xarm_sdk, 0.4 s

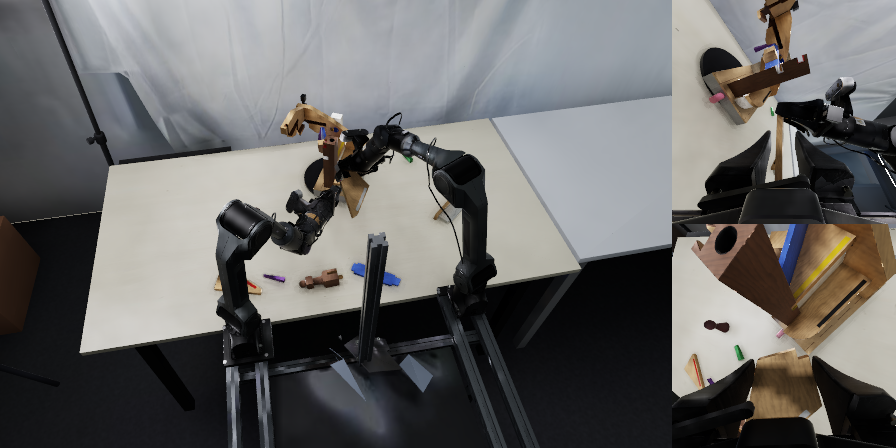R 397 -54 161, 30 39 -87, 35 -90 -28, 72. L 317 7 175, 79 -59 -16, -7 -35 93, 28. Camera -560 166 1146, 62 -12 -78, -18 -98 0
right.set_servo_cartesian([396.6, -54.2, 160.6, -162.1, -23.6, 13.8])
right.set_gripper_position(626)
left.set_servo_cartesian([316.7, 6.5, 175.1, 99.9, -18.7, 50.3])
left.set_gripper_position(241)

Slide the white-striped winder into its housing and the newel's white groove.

right.set_servo_cartesian([397.4, -39.0, 172.5, -160.8, -25.5, 16.0])
right.set_gripper_position(519)
left.set_servo_cartesian([317.8, 7.5, 173.2, 99.9, -18.7, 50.3])
left.set_gripper_position(243)
